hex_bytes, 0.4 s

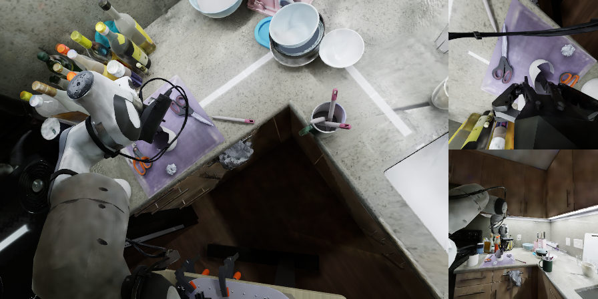R -429 761 210, -1 100 -2, -44 -2 -90, 38. Camera 852, -25 96 15, 97 26 0

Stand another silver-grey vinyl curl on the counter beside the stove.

7F97FE807803808809919
